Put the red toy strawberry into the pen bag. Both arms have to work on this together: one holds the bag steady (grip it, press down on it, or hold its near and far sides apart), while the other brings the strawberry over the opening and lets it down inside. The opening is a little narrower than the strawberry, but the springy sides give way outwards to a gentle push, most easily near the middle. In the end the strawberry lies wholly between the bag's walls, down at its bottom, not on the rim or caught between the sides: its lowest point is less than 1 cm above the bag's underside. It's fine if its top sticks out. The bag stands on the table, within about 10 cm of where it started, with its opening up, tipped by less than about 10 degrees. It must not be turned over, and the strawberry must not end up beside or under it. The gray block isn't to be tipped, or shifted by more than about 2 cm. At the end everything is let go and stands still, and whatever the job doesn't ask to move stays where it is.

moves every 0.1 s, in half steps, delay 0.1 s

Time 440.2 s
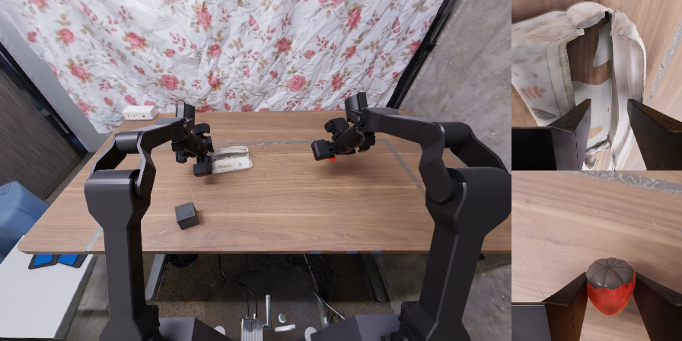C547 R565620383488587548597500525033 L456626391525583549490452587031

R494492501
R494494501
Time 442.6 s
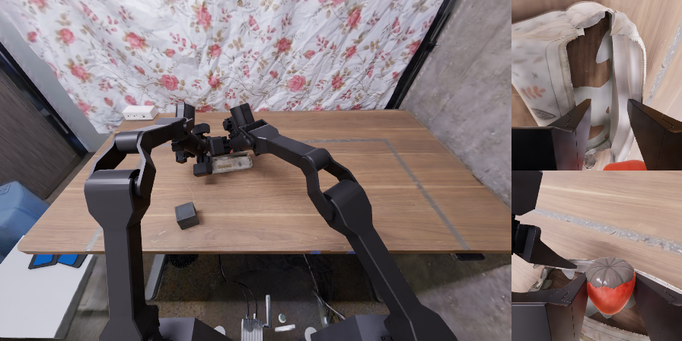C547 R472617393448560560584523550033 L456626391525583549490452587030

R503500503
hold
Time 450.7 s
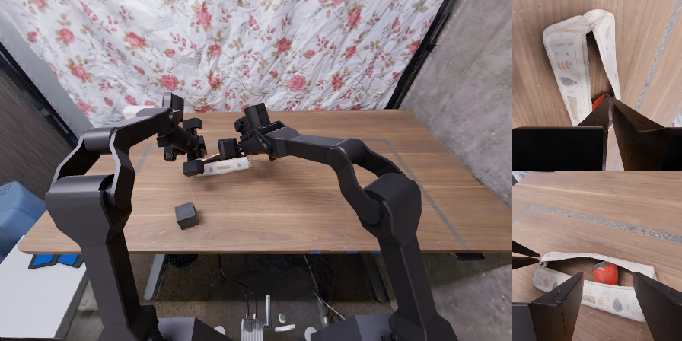C547 R482611382447559561584523550043 L453613380525584548489453588003

L496478495
L499490498
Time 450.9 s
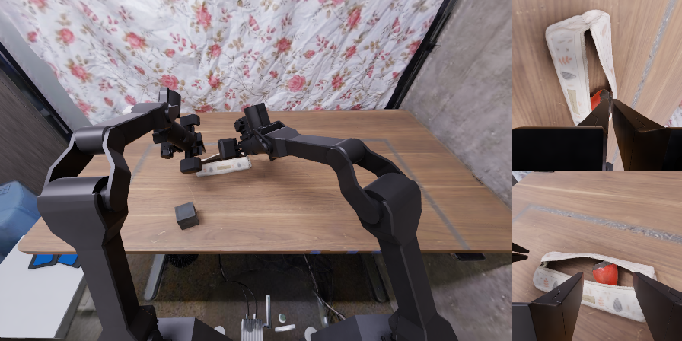C547 R482611382447559561584523550043 L453610379525584548489453588003

L500494500
hold
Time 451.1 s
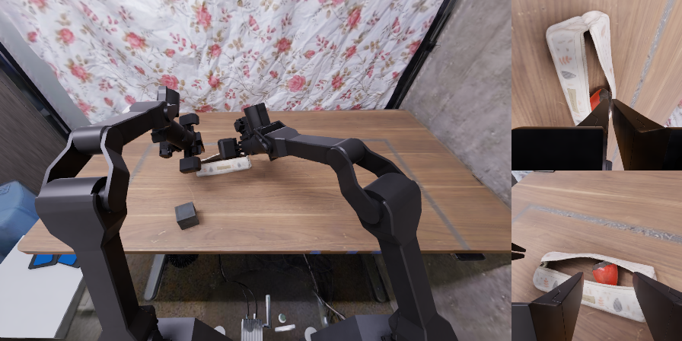C547 R482611382447559561584523550043 L453610379525584548489453588003

hold
hold
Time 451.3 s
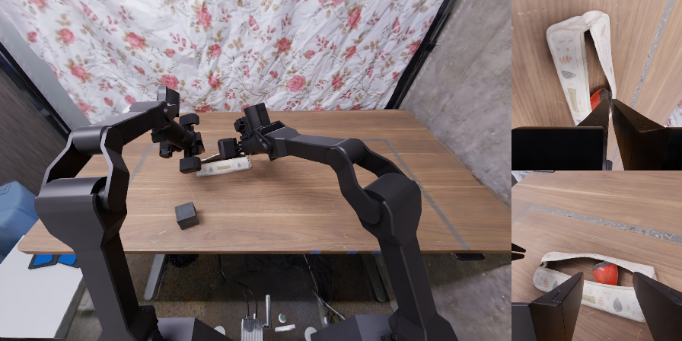C547 R482611382447559561584523550043 L453610379525584548489453588003

L501496502
hold
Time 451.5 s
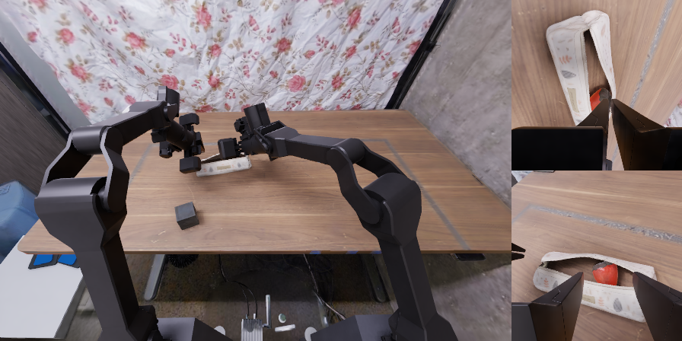C547 R482611382447559561584523550043 L453610379525584548490453588003

hold
hold
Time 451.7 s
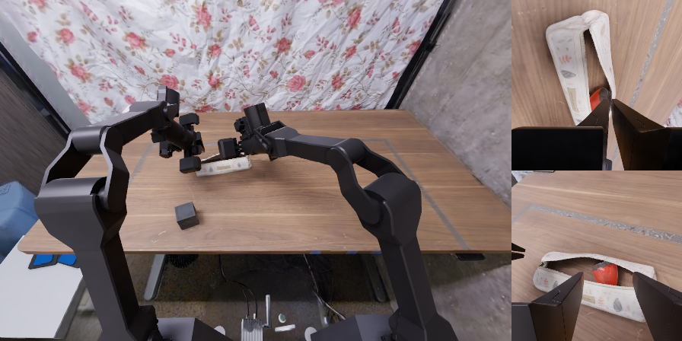C547 R482611382447559561584523550043 L453610379525584548490453588003

hold
hold
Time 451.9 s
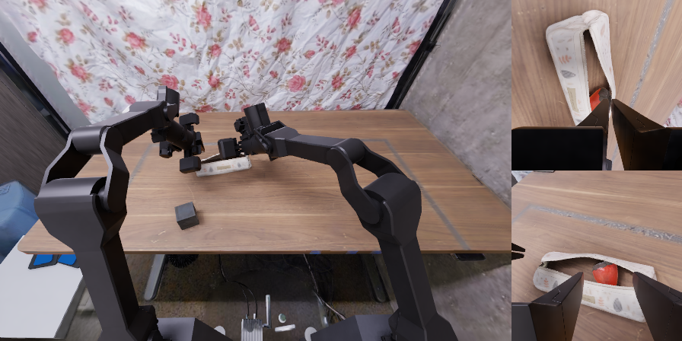C547 R482611382447559561584523550043 L453610379525584548490453588003

hold
hold
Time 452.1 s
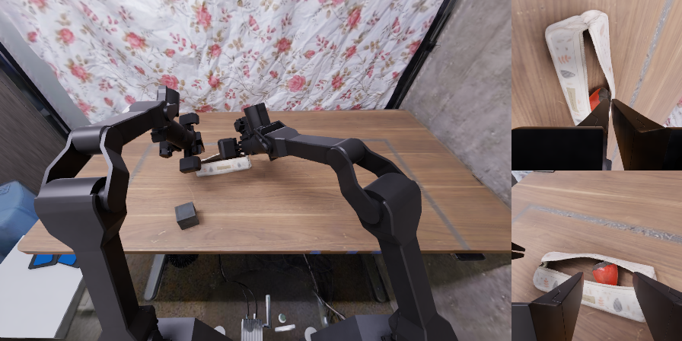C547 R482611382447559561584523550043 L453610379525584548490453588003

done
